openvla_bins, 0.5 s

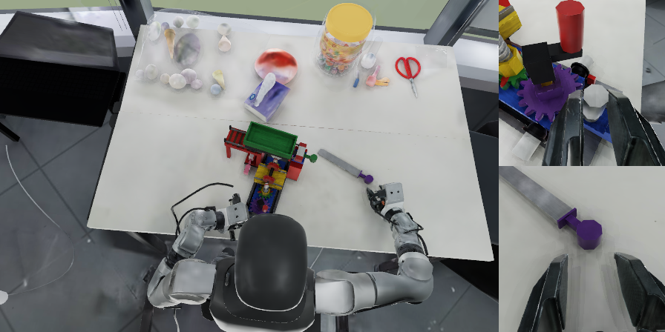R 382 71 1021, -16 -57 80, 98 -18 7, 35. L 15 150 953, 85 4 52, 18 92 -36, 16. Camera 993, 2 -39 -92

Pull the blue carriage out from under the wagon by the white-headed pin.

128 128 128 128 128 128 105 128 128 128 129 129 127 7
